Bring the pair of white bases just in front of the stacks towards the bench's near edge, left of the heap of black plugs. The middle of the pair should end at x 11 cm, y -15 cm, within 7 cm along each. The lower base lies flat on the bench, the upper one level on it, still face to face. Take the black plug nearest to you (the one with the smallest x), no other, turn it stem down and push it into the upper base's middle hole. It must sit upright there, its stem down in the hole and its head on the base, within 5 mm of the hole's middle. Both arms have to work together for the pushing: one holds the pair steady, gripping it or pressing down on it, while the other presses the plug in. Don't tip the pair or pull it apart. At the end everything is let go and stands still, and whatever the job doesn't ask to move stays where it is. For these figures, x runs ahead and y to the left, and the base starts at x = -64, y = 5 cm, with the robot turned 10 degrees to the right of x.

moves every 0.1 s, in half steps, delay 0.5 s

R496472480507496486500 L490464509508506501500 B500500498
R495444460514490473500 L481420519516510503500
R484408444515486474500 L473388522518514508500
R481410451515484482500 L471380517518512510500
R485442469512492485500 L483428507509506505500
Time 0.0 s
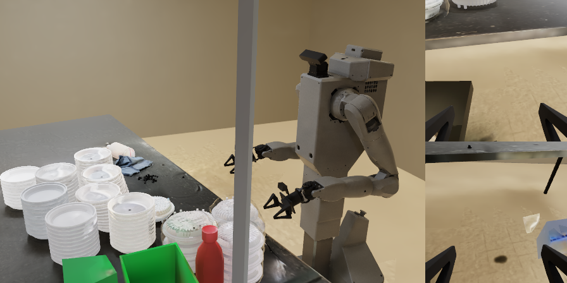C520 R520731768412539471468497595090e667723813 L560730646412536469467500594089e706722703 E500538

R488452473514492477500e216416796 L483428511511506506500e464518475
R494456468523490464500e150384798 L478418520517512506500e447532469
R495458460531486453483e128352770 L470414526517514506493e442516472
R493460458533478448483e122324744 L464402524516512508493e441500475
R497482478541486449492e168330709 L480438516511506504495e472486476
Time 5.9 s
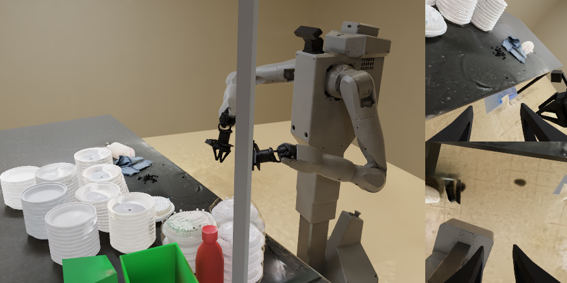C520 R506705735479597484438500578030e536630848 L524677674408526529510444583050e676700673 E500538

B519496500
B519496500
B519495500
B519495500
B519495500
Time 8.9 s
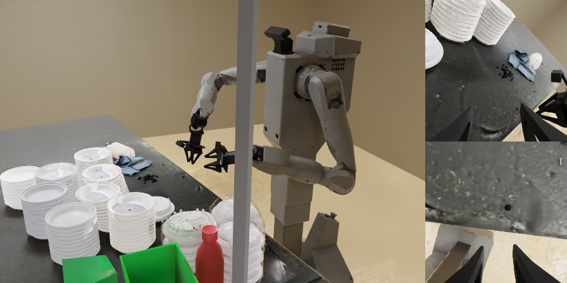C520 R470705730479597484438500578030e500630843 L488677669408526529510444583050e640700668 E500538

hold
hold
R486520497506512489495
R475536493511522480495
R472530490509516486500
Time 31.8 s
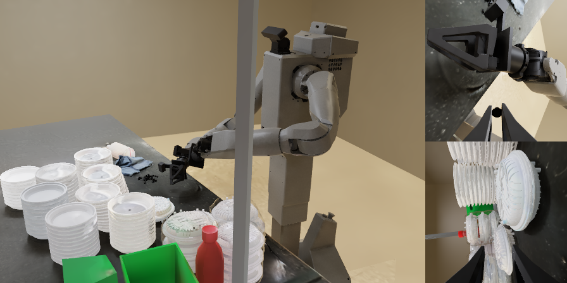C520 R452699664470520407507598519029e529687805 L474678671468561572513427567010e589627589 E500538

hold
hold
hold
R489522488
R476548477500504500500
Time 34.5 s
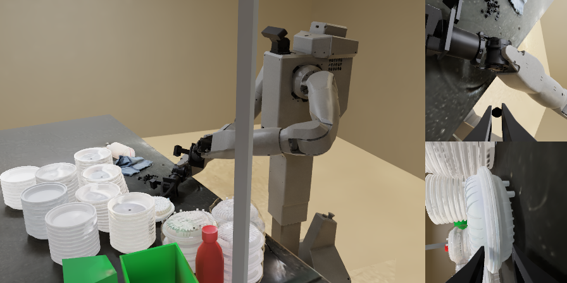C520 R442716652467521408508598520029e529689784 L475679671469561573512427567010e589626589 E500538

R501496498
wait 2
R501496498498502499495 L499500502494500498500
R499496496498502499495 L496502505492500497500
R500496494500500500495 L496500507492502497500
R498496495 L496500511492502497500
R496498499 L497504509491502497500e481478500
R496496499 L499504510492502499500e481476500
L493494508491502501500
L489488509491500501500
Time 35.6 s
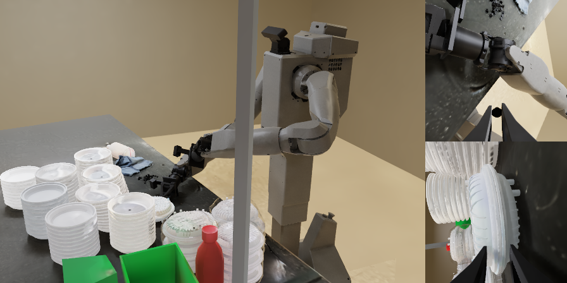C520 R442715650467520408508598519023e529688783 L474679671469565570511430570010e588625589 E500538

R497498501500502500478 L492496510492502499500
R497498501500502500478 L496500511494502498500
R497498501500500500488 L497504509492502497500
R500500500500500500488 L497506508492502497500
R499498502500500500488 L497504509492502497500
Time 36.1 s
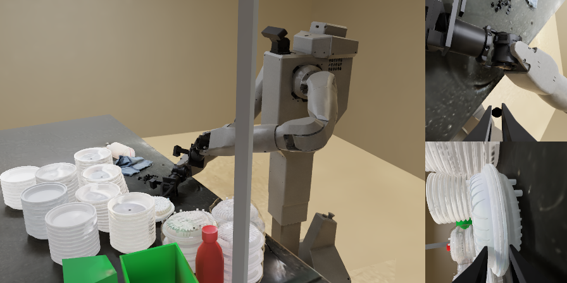C520 R442715650467520408508598519022e529688783 L474681672471571565510435575010e585623589 E500538

L497502509492502497500
L497502509490502499500
L497502509490502499500
R502498507 L497502514492502497500
R504498512 L497502516492502497500
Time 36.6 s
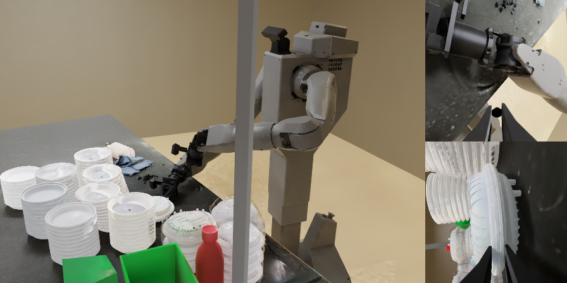C520 R442715650467520408507598519014e529688783 L473683674473575560510440579010e581622590 E500538

R511500525 L496506518489502496500
R516500533 L497510522486502497500
R515502548 L495508528488504498500
R515500556 L496508530488504498500
R516500558 L495508528487502495500
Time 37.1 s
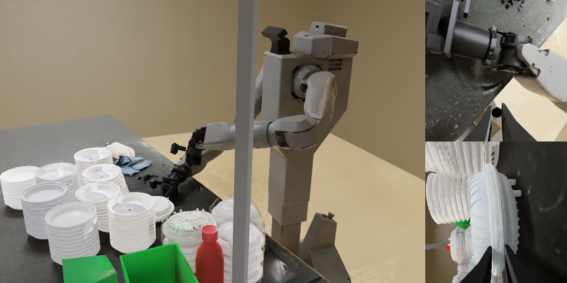C520 R442715650467521408507598519014e529689784 L472684676475580555509446584010e577622592 E500538

R518500559 L493508525486502497500
R519500557 L493506527488504498500e470514519
R519498557e532508549 L493508525488502498500e471516522
R519498557e533508547 L497512528489502496500
R522500554 L501520528487502494500
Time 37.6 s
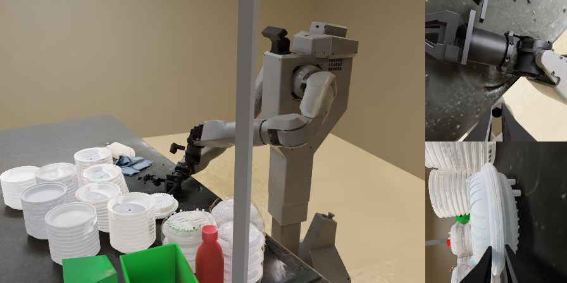C520 R447715661468521408507598520014e534691794 L472688681479588544509457590010e570622595 E500538

R526500553 L497514527487502495500
R524500555 L491508526488502498500
R520500558 L490506524486502497500
R519500557 L492508525486502497500
R521498556 L500518530489502494500e490572537
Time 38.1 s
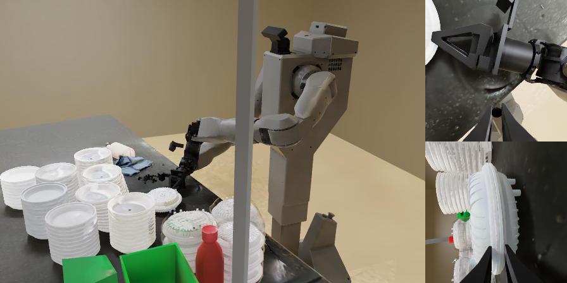C520 R451715673467521408507598519014e539692805 L472691686482592535510467594010e564624599 E500538

R521498556e533498545 L512538532489504490500e490564537
R521496556e535482540 L512534532488504492500
R524496555e533468541 L502518530489502494500e463462528
R526498553 L488498523488500498500
R524496555 L481488519487500500500
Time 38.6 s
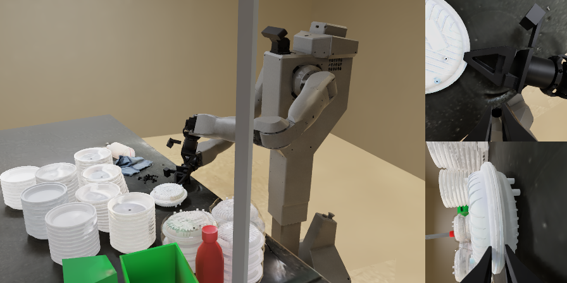C520 R456715685467521408507598519013e544691817 L468691691482596522510479597010e557628606 E500538

R521496556 L481494512488502498500
R521494556 L482500509491502497500
R519496555 L484504505492500497500
R517496548 L487508502492500497500
R515496537 L489506502
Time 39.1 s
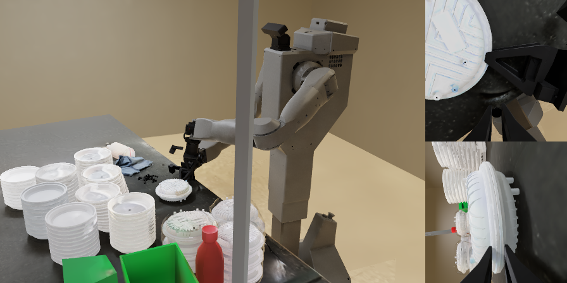C520 R461716698467520408508598519013e551686827 L470699696488598512512489599010e551629613 E500538

R514498528 L487502502494498498500
R511496523e518492515 L490504503
R510492520e516498514 L492500506496500499500e489496509
R509496518e511504517 L490498503
R508496509e506506515 L494498500e496504501
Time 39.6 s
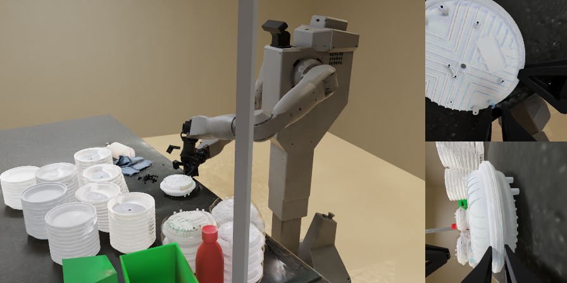C520 R465716709467521408507598520013e556681836 L467701697489599507513495599010e545624617 E500538

R505496510e504506514 L492502499496500499500
R504496512e505490510 L492506499
R507494517e507490515 L489506502494502498500e485492514
R506496515 L492502504
R503496510 L492498504
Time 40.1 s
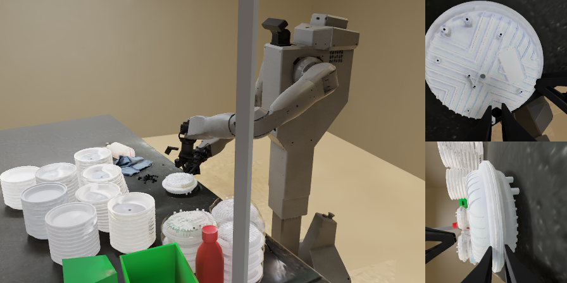C520 R466716713467521408508598519013e558678839 L466703698490599504512497599010e543622620 E500538

R501496503 L497496501
R501496503
R501496503
R501496503
R501496503
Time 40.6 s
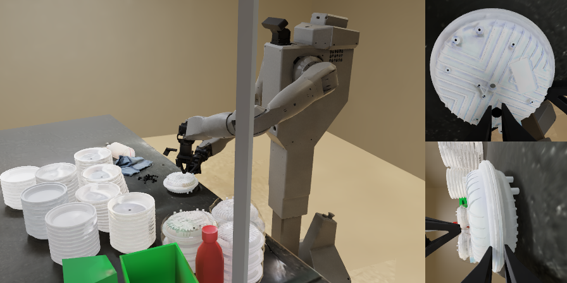C520 R467716715467521408508598519012e559677840 L464704698491600501513500599010e541621622 E500538

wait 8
L496504499
L492514497501500503500
L494516498
L496514499
L497518501
L497516503
L497516503
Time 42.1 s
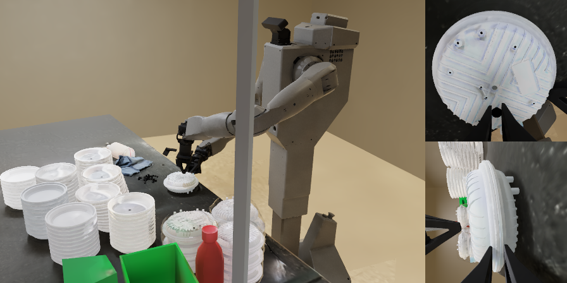C520 R467716716467521408508598519012e559677841 L462705697490599501513500599010e541621622 E500538

L496516505
L497516503
L499510504
L499506504
L501506503
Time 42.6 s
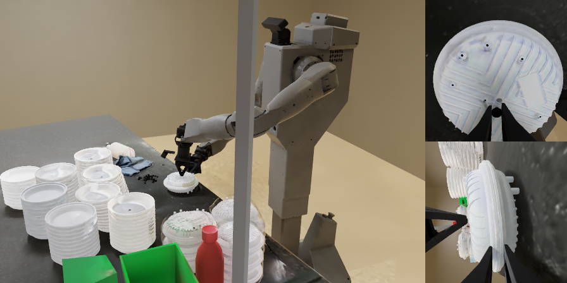C520 R467716716467521408508598519012e559677841 L461708697490599502512500599010e541623623 E500538

L499504504
L499502504
L499504504
L499502504
L499500502
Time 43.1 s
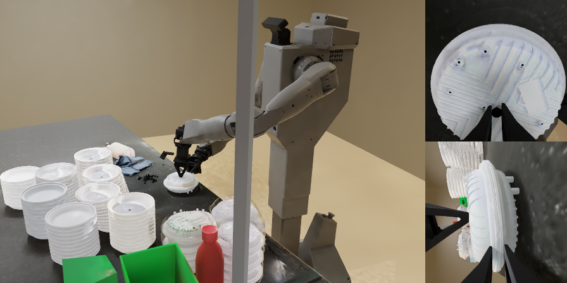C520 R467716716467521408508598519012e559677841 L460709697490600501513500599010e540623624 E500538

hold
L500500500
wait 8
L501500503
L501498504
L502500505
L503500503
L503502503
L504502506
L504502506
L504502506
L504502508
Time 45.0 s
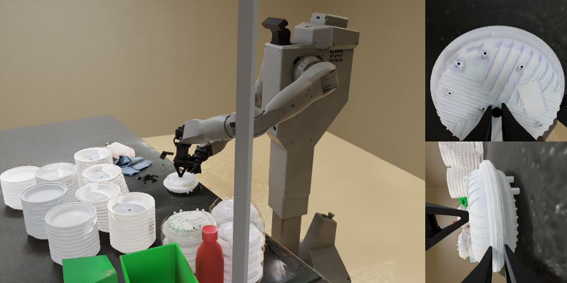C520 R467716716467521408508598519012e559677841 L460709697490599501512500599010e540623624 E500538

L504502508
L504502508
L506500508
L506500506
L502500505
hold
hold
L503498503
L503498503
L503498503
L500500500
hold
hold
L503500503
L503498503
L503498503
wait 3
L502498501
L503498503
L504496501
L504496501
L504496501
L506496502
L506496502
L506496500
L503496497
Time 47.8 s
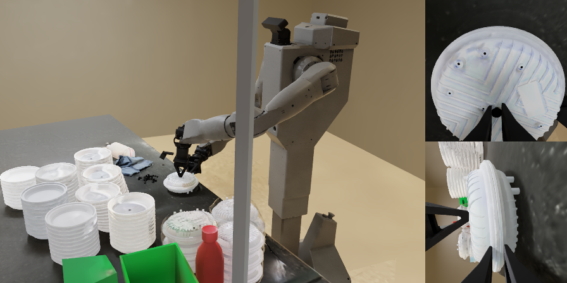C520 R467716716467521408508598519012e559677841 L460709697489599501512501599010e540623625 E500538

L503496497
L503498499
hold
hold
hold
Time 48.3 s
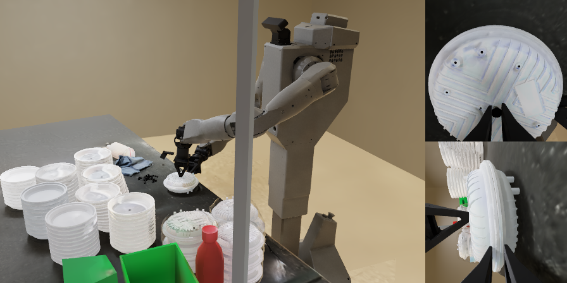C520 R467716716467521408508598519012e559677841 L460709698489599501512500599010e540624625 E500538

L500500500
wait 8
L499500497500500500509
L499500497
L499498497500500500514
L501498498500500500505
L497496497
L496496499
L496496499
L497496497
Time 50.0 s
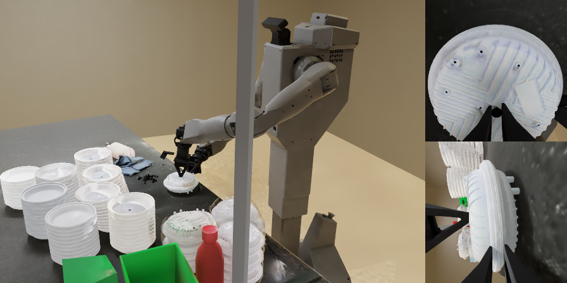C520 R467716716467521408508598519012e559677841 L461709698490599501512500599017e540624625 E500538

L497496497
L498496499
L498496499
L498496499
L498496499
L498496499
L498496499
L498496499
L498496499
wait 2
L500496500500500500505
L500494500500500500505
L498484499
L500474500
L497478501500500500480
L489484494499500502479
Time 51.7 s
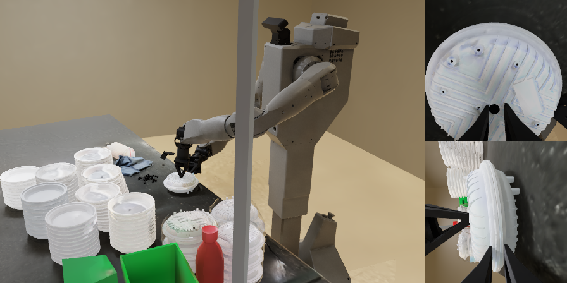C520 R467716716467521408508598519012e559677841 L461709698490599502512500599017e540624625 E500538

L491492495499500502492
L496496499
hold
hold
hold
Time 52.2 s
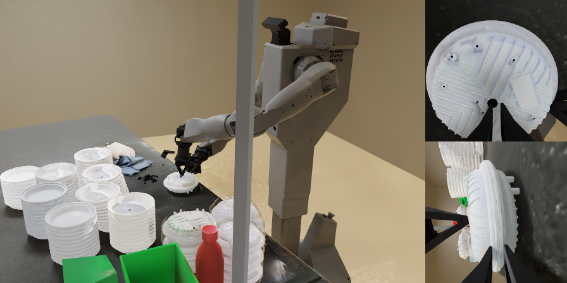C520 R467716716467521408508598519012e559677841 L461707699490600502512500599000e540623624 E500538

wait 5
L499500497
L497506497
L495510496
L495516496
L496514499
L501512503
L504512506
L503510503
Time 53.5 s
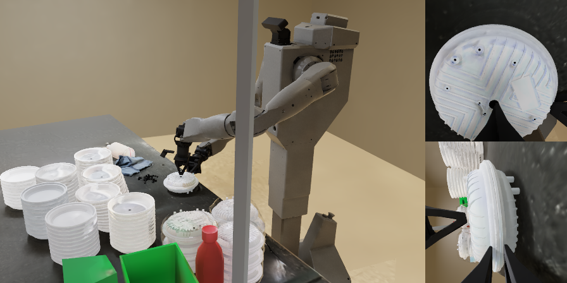C520 R467715716467521408508598519012e559677841 L460707697489599501513500599000e540623624 E500538

L502512501
L502510501
L502510501
L502510501
L504510501
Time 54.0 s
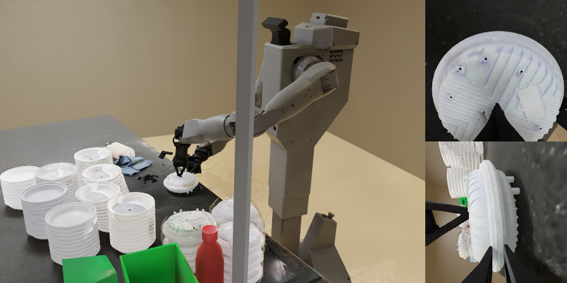C520 R467715716467521408508598519012e559677841 L458709697489599501512500599000e539623625 E500538

L504510501
L502510501
L504510501
L500500500
hold
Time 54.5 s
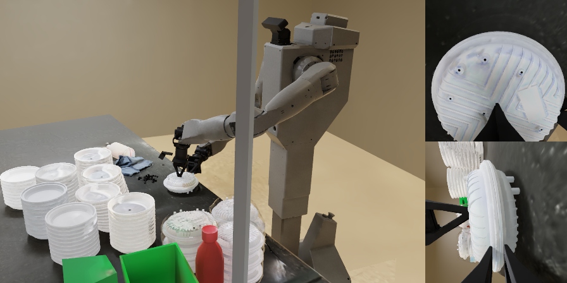C520 R467716716467521408508598519012e559677841 L458709697490599501513500599000e539624625 E500538

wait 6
L502492501
L502486501
R501498498500500500516 L504478501501502503500
R500498500500500500516 L507472498500502506500
R500498500500502500514 L513470498501502509500
L515468494501502511500
R502498507 L519472494501502511514
R504500514 L519470494501500511507
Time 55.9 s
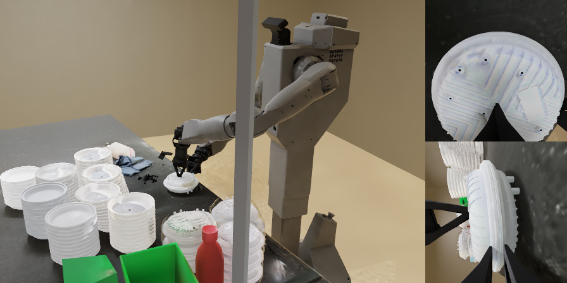C520 R467715716467521408508598519013e559677841 L458709697490599502512500599000e540623624 E500538

R509498524 L521474494501500509511
R510498533 L521476494502502507505
R511488536 L519478494502502507513
R510482531 L516478497500500506510
R509478524 L513480498500500506506
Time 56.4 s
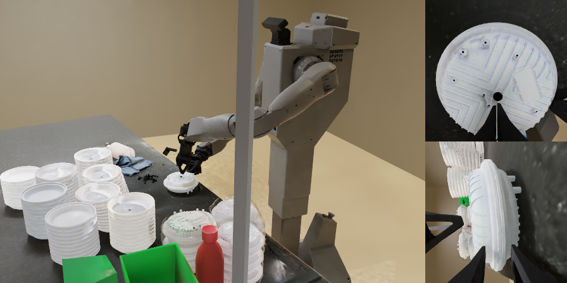C520 R468715716467520408507598519027e560676842 L463704697482598502513500599007e544622619 E500538

R503488516 L506486500e511504491
R504490514 L504486499501502503509e511506493
R504490512 L507488498501502503509
R504488512 L513494498500502500506
R502490513e513496506 L513496498
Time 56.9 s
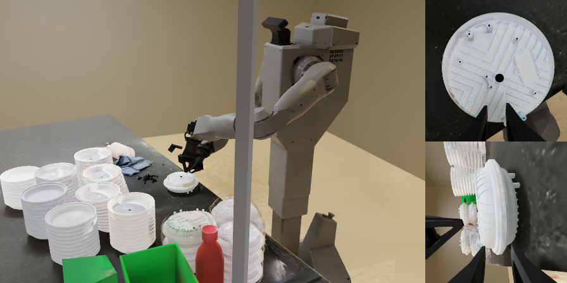C520 R470712723467520408507598519027e562673847 L467701696476597503512500599020e548621615 E500538

R502490513e515498505 L511494499499502502500
R507490511 L510492501
R510494508 L509492499
R507498504 L506494500
L504496499
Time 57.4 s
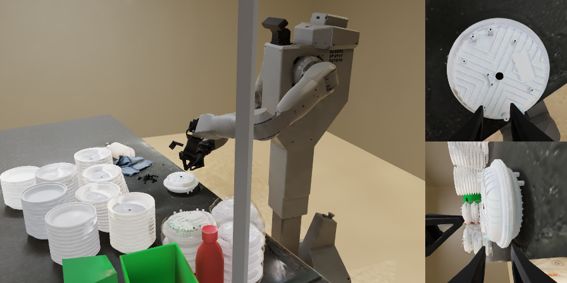C520 R471709726466520408507598519027e563671851 L467698696473596504512500599028e550622613 E500538

L504496501
L504496501
L504496501
L503496499
hold
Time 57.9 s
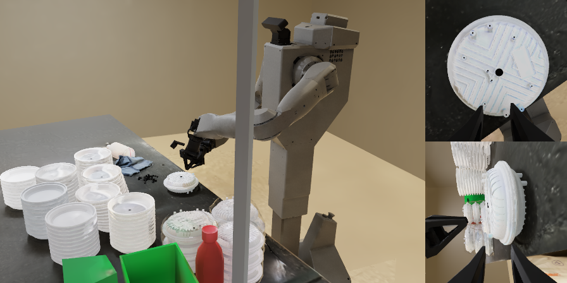C520 R472707727466520408507598519027e565671852 L468697696473596503513500599028e550621612 E500538

hold
hold
hold
hold
hold
hold
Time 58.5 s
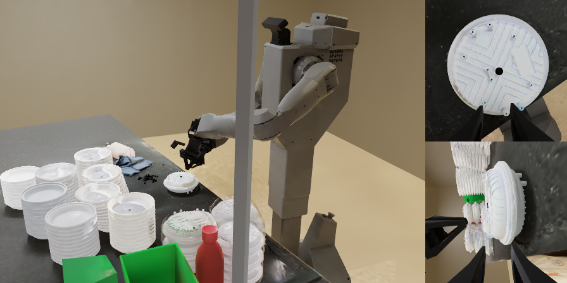C520 R472707727466520408507598519027e565671852 L468697696473596504513500599028e551621612 E500538

hold
hold
hold
hold
hold
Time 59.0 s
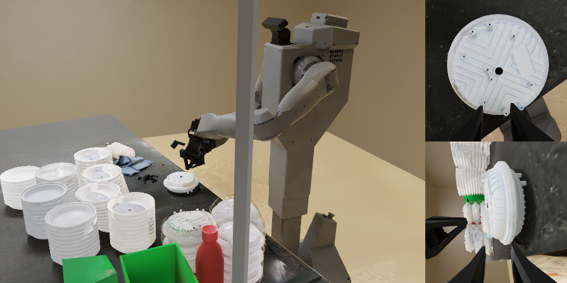C520 R472708727466520408507598519027e565671852 L468697696473596504513500599028e551621612 E500538

hold
hold
hold
hold
hold
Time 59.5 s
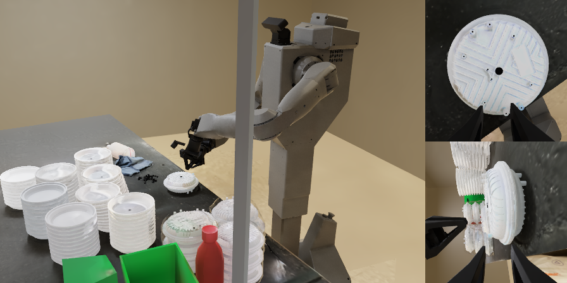C520 R472708727466520408507598519027e565671852 L468697696473596504513500599028e551621612 E500538

done
